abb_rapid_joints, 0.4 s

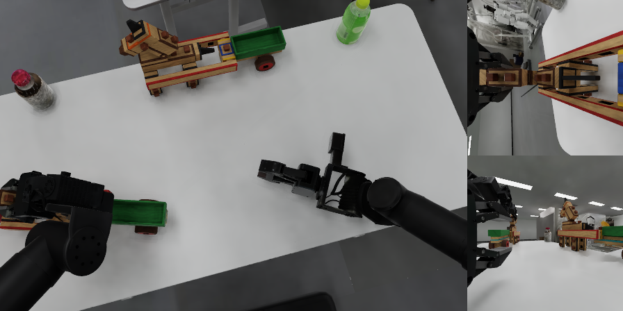R joints -31 -36 70 -62 -124 24 42, 460 -80 80, 50 87 0, 0 0 -100, 49. L joints -66 54 -98 -94 -70 39 -97, 498 436 196, 24 78 -57, -96 29 -1, 31. Camera 239 46 1045, 27 -7 -96, -25 -97 0
T_ROB_R: MoveAbsJ [-30.6,-35.8,69.8,-61.5,-123.6,23.5,41.7], vmax, fine, tool0;
T_ROB_R: g_MoveTo 49.2;
T_ROB_L: MoveAbsJ [-65.7,53.7,-98.4,-94.3,-69.6,38.8,-97.1], vmax, fine, tool0;
T_ROB_L: g_MoveTo 31.2;

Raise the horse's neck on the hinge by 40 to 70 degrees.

T_ROB_R: g_MoveTo 49.9;
T_ROB_L: MoveAbsJ [-65.6,53.2,-99.1,-93.9,-70.9,39.4,-97.6], vmax, fine, tool0;
T_ROB_L: g_MoveTo 0.0;
